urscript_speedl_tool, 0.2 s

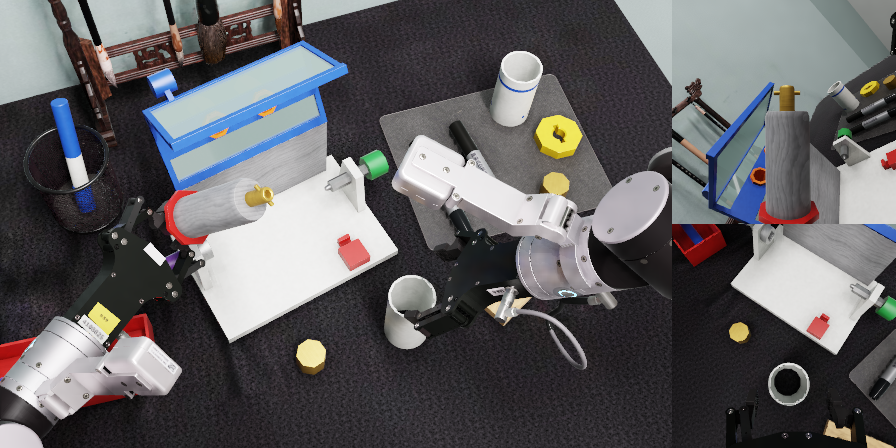R 93 714 324, -53 81 24, 41 0 91, 65. L -152 698 381, 50 7 86, 58 72 -40, 22. Camera 840, 0 88 48, 100 0 0

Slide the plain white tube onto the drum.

speedl(in_tool([-0.020, -0.002, 0.107, 0.00, 0.00, 0.00]), a=5) # right
rq_move(7) # right
speedl(in_tool([0.000, 0.000, 0.000, 0.00, 0.00, 0.00]), a=5) # left
rq_move(255) # left
